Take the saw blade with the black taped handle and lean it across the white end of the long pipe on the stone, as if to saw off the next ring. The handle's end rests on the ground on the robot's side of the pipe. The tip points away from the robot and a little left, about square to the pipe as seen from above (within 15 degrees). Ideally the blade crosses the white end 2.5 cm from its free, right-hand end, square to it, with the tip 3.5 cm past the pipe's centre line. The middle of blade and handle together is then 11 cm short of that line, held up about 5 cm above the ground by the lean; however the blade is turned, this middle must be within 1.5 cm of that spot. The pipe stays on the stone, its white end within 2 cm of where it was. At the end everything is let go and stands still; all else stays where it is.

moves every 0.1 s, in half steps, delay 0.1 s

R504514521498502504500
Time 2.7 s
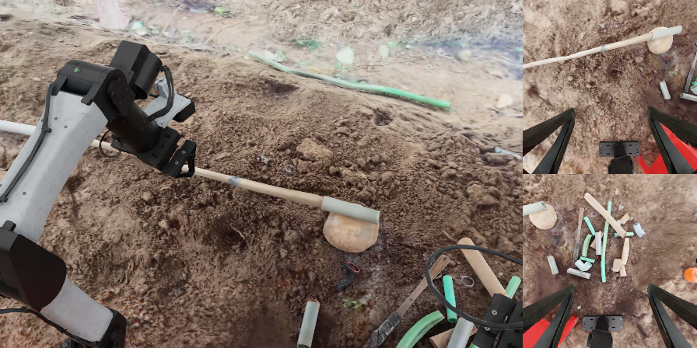C545 R588645313524590536581502441098 L461646402524590537583500444098

R510530541494504509500
R510552574488510515493
R511564598485516517493
R501570612483520514485
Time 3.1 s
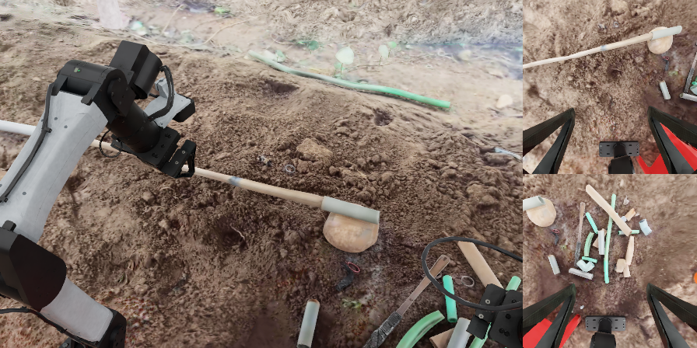C545 R588652320518593531581504442093 L461646402524590537583500444098

R495566620482526509488
R484568618483526504483
R480574616484528498488
R474586603487526494484
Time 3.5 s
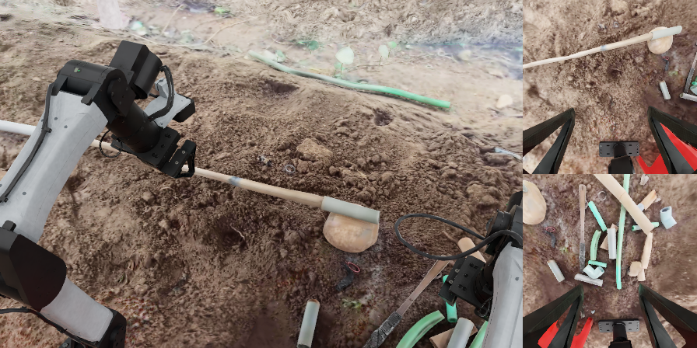C545 R584667339511598515578501437072 L461647402524590537583500444098

R471592595488526493489
R467602578489524490483
R465612571489522490488
R465612549491518489494
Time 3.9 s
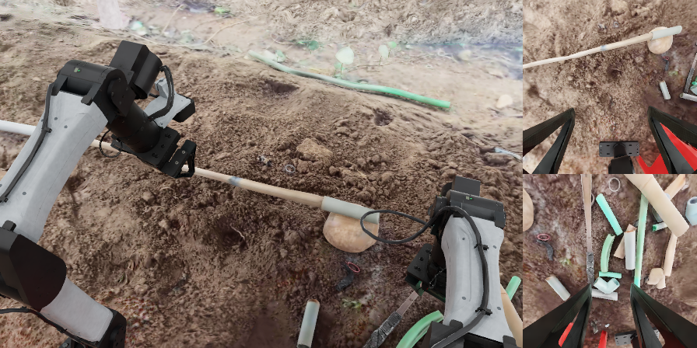C545 R578685354513599506573495431050 L461647402524590537583500444098

R466612532489516490500
R473592517490514492500
R478574514493512493500
R484556508496510493500
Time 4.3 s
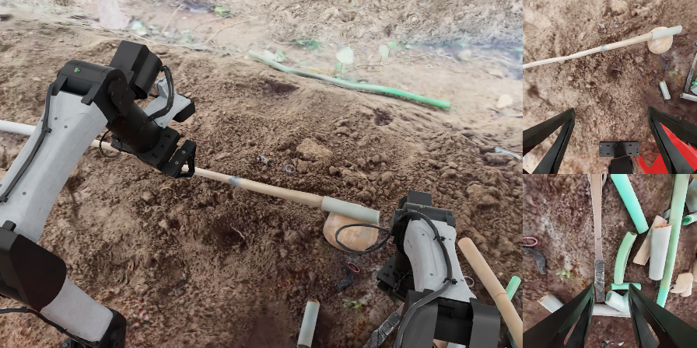C545 R571701360516599500569489428047 L461647402524590537583500444098

R487548506496508493500
R492532503497506495500
R498520504498504494500
R502512503
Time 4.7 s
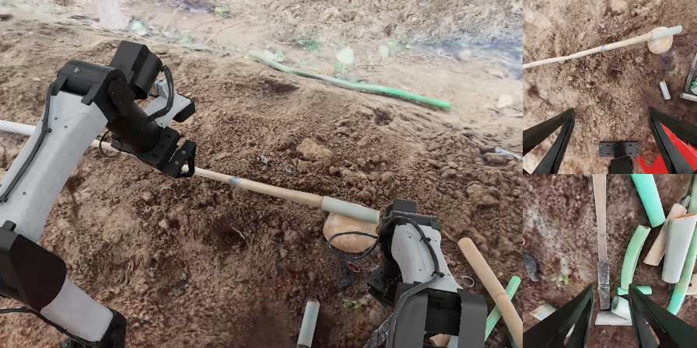C545 R569707360517598498567487427046 L461647402524590537583500444098

R502508503
R499508503
R499508503
R500508504
R500508504
R500506504
R500506504
R500506504
R500508504
R500508504
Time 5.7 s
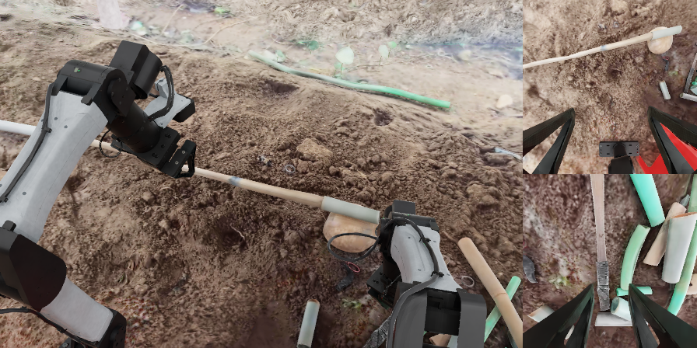C545 R569708360518598498566486426046 L461647402524590537583500444098

R499508503
R499508503
R499508503
R495524503500500500500
R491542504
R488554500499502503500
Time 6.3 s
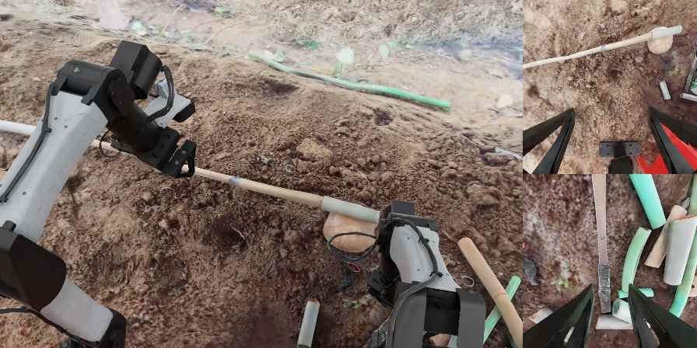C545 R569709361519598500566487426046 L461647402524590537583500444098

R486558497499502506500
R489550498
R490542499
R493534500
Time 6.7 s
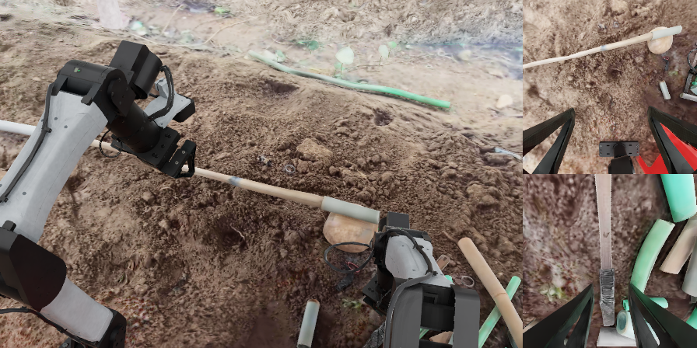C545 R568717361518598500566488426046 L461647402524590537583500444098

R493528500
R493526497497500502500
R493526497495500503500
R493524497495500503460
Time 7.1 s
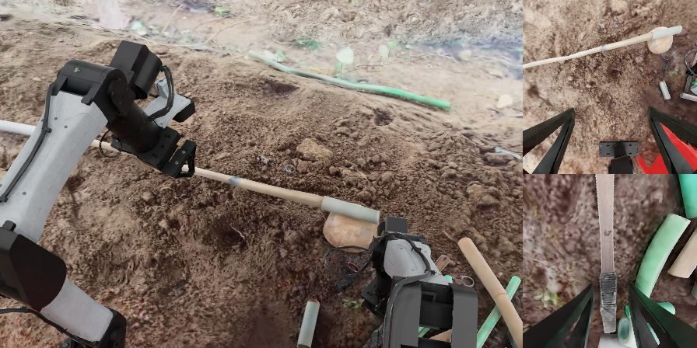C545 R568719361518598500566488426046 L461647402524590537583500444098

R493524497495500503460
R495522496496500500477
R495520496496500500480
R495520496496500500480
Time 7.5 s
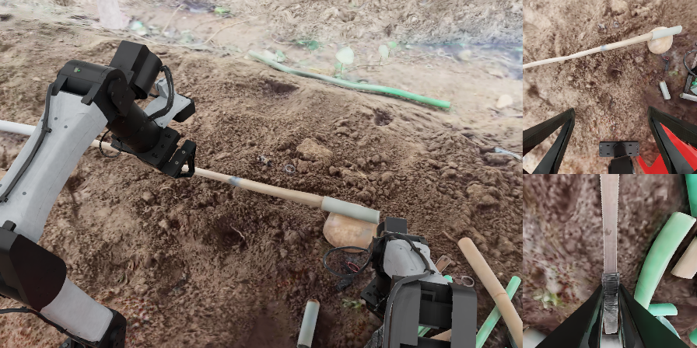C545 R568720361517598500566488426021 L461647402524590537583500444098

R495520496496500500480
R498464516507500500490
R503408534518500498490
R499384539524492496490
R496368545530486495490
R484358549534472494490
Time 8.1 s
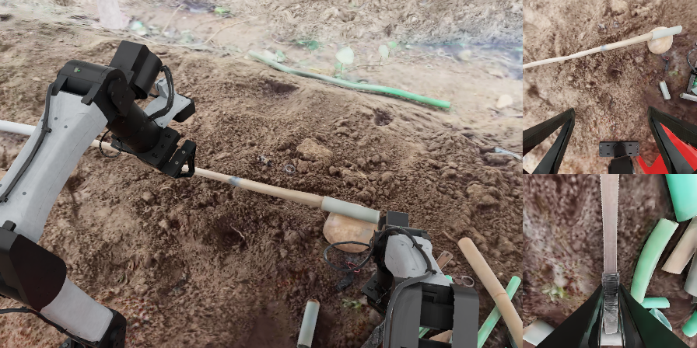C545 R568714362518598501566489426021 L461647402524590537583500444098

R475358550534462494490
R462366563536456493490
R455372574537452495490
R445414584531452497490
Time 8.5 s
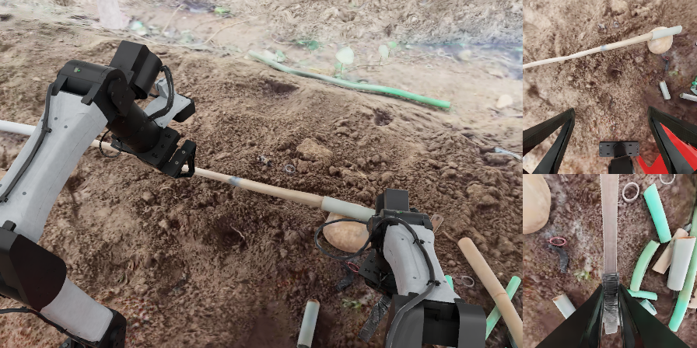C545 R564699368519597516577496437021 L461647402524590537583500444098

R440450587524452496490
R439482582519458497490
R443512577515466497490
R463552538503478501490
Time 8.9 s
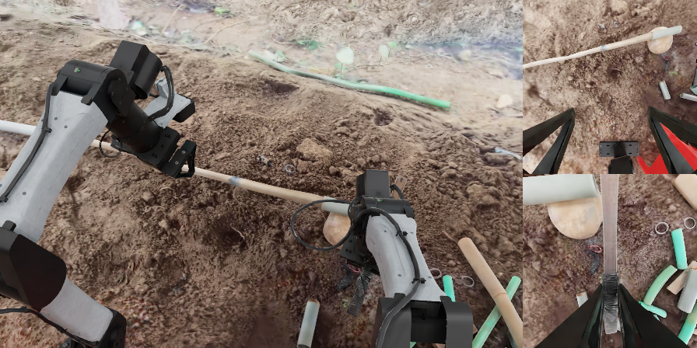C545 R555695380515594531589500455021 L461647402524590537583500444098

R477572505497486502490
R492562491495492503490
R493550490494494502490
R496528500
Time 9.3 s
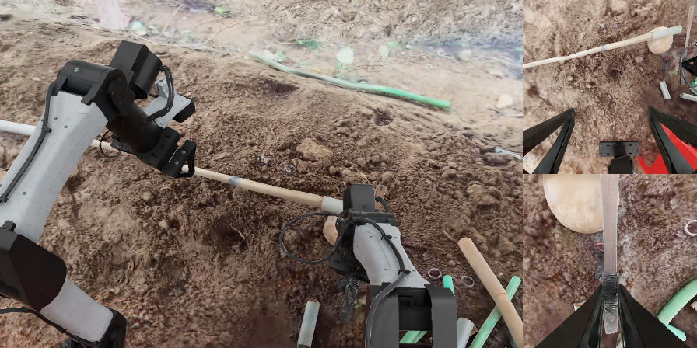C545 R552706382513594530592500460021 L461647402524590537583500444098

R497516502
R497508502
R497504502
R496500505
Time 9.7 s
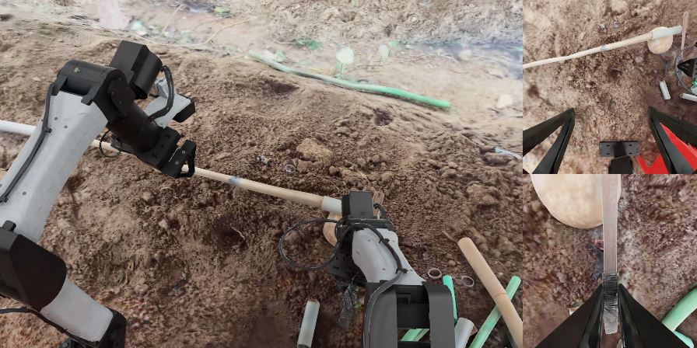C545 R551709381513595530592500461021 L461647402524590537583500444098

R496500505
R496500505
R496498505
R496498505
R496500505
R496500505
R496498505
R496498505
R496498505
R496498505
R492508510502496503490
R485516514503494505490
R485522510502496506490
R484524505499496506490
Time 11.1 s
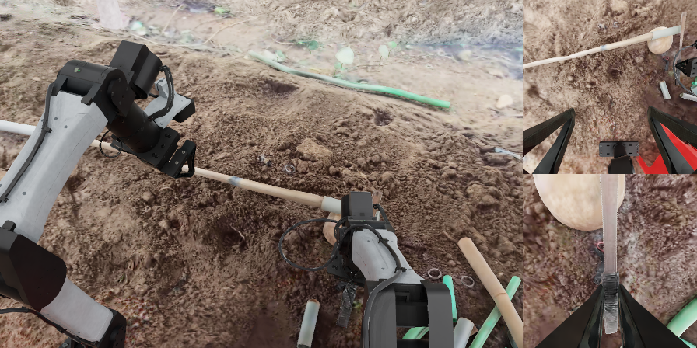C545 R551711383512594531592501462021 L461647402524590537583500444098

R489520502
R492518503
R494510502
R494504499
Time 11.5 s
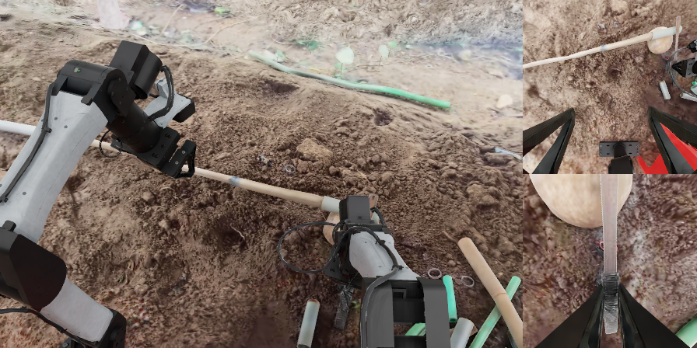C545 R550714383510594531593502463021 L461647402524590537583500444098

R494504499501498502530
R494504499501498502530
R494502499498498501523
R496500500
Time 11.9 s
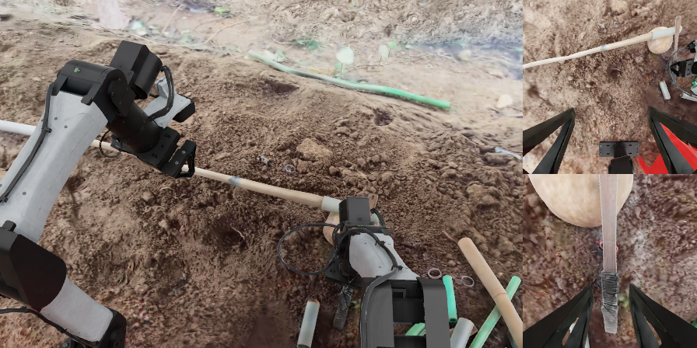C545 R550714383510594531593503463049 L461647402524590537583500444098

R496498500
R496498500
R496498500
R495442510510498501500
R493386519520498501500
R491360515522498500500
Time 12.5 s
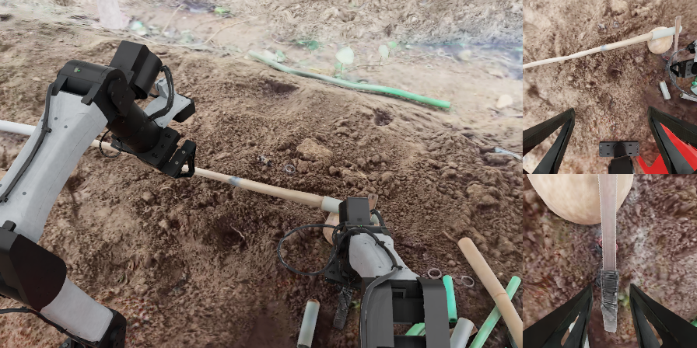C545 R550715382510595529593502463050 L461647402524590537583500444098

R489338517526498500500
R489336509524500501500
R492350498519500500500
R494364499516500499500
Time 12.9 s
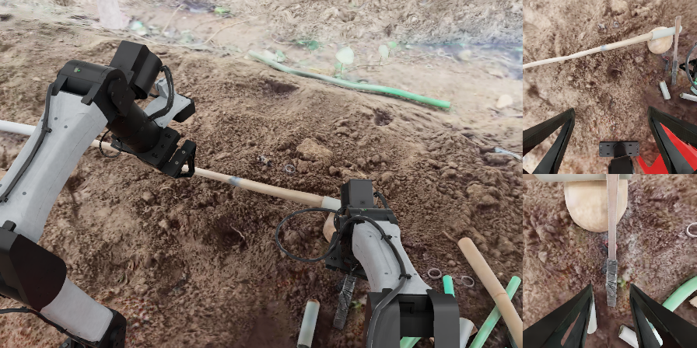C545 R548698381509594533593503464050 L461647402524590537583500444098

R496370500517502501500
R498382504517502501500
R499394503516502499500
R500416504514504500500
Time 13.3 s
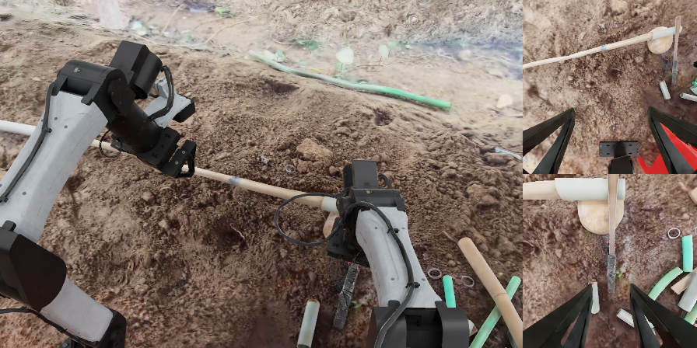C545 R548686379509594533593503464050 L461647402524590537583500444098

R500434504513504499500
R502484499503504498500
R502530492492504498500
R503528493493506497500
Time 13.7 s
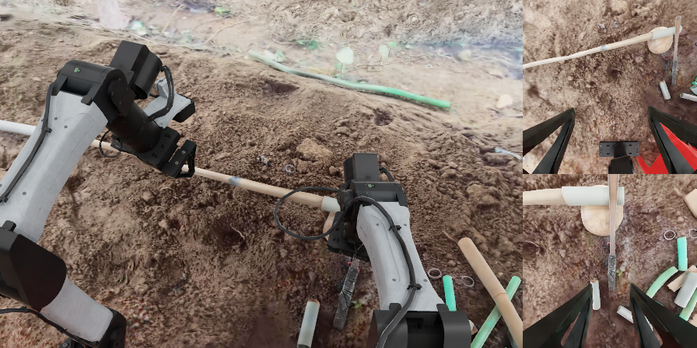C545 R547683379509594533593504464050 L461647402524590537583500444098

R503524493494506499500
R503512498
R504500500
R504500500
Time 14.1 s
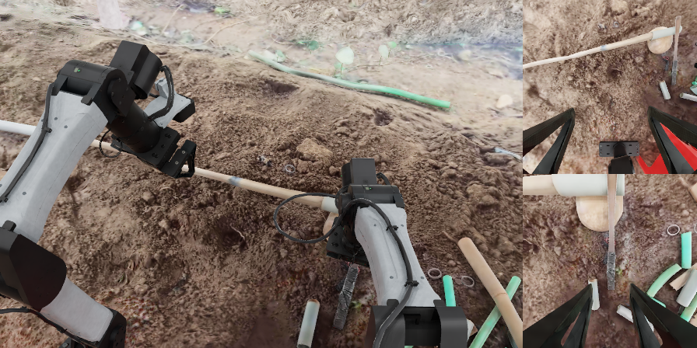C545 R547687378509595530593502464050 L461647402524590537583500444098

R504498500
R504498500
R504498500
R504498500
R504498500
R504496500
R504496500
R503494501
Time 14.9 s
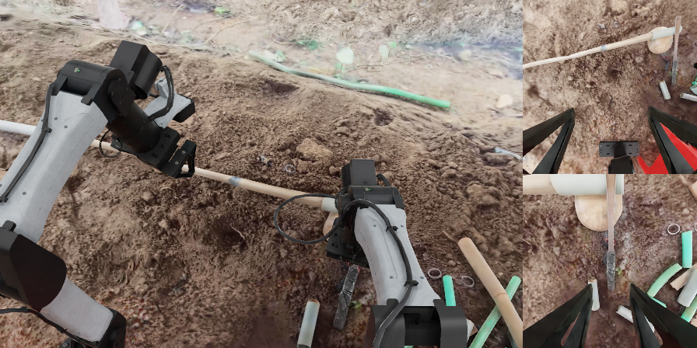C545 R547687378510595530593502463050 L461647402524590537583500444098

R503494501
R503494501
R503494501
R503494501
R503494501
R501494502
R501494502
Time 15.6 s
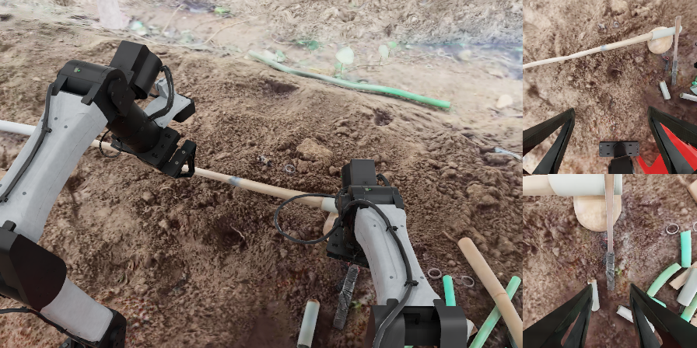C545 R548687378510595530593502462050 L461647402524590537583500444098

R500496500
R500496500
R501496502
R500496500
